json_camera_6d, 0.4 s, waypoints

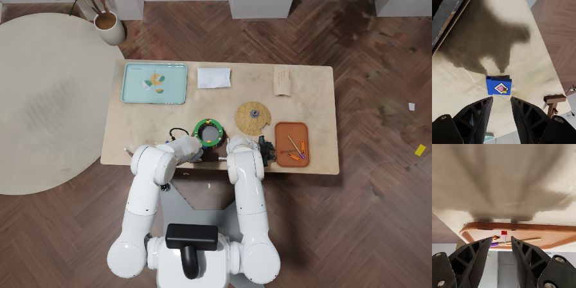R 293 40 1390, 74 10 67, -9 -97 24, 25. L -225 15 1381, -46 1 89, -62 71 -33, 24. Camera 1398, -1 -26 -97
{"right": {"position": [0.293, 0.040, 1.390], "rotation": [-0.670, 0.234, 0.705, -0.088, -0.967, 0.238], "gripper": 0.025}, "left": {"position": [-0.225, 0.015, 1.381], "rotation": [0.631, 0.705, 0.323, -0.624, 0.709, -0.329], "gripper": 0.024}}

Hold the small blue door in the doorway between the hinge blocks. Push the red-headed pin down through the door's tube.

{"right": {"position": [0.294, 0.038, 1.391], "rotation": [-0.653, 0.271, 0.707, -0.124, -0.959, 0.253], "gripper": 0.025}, "left": {"position": [-0.229, 0.016, 1.384], "rotation": [0.586, 0.754, 0.296, -0.647, 0.656, -0.388], "gripper": 0.023}}
